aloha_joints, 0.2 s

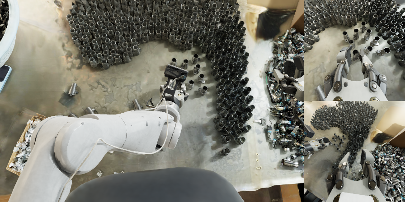R joints 69 -64 -122 -112 29 -24 -43, 472 -390 245, 80 34 -50, 40 -92 0, 31. L joints -9 -108 55 -71 -72 32 35, 527 -123 59, 81 -31 -50, -38 -93 -3, 19. Camera 181 -8 935, 31 -2 -95, -6 -100 0
[-0.163, -1.885, 0.956, -1.242, -1.249, 0.552, 0.611, 0.16, 1.210, -1.121, -2.133, -1.955, 0.514, -0.421, -0.742, 0.26]

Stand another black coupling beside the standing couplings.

[-0.092, -1.886, 0.948, -1.166, -1.168, 0.564, 0.583, 0.00, 1.210, -1.121, -2.133, -1.955, 0.514, -0.421, -0.742, 0.26]
